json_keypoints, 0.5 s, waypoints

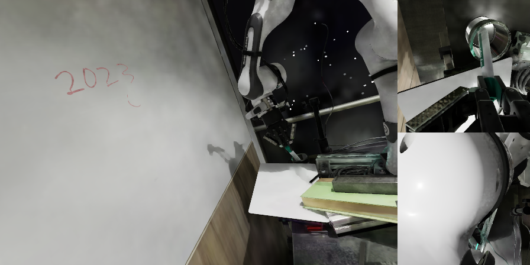R 311 -152 112, -19 22 -96, -97 8 21, 16. Camera 212 608 451, 50 -85 -19, -83 -40 -39
{"arm": {"points": [333.0, -178.2, 226.3, 328.0, -153.0, 107.8, 293.1, -150.1, 115.2]}}

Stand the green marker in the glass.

{"arm": {"points": [330.0, -176.5, 224.8, 337.9, -152.4, 103.5, 277.5, -147.3, 116.4]}}
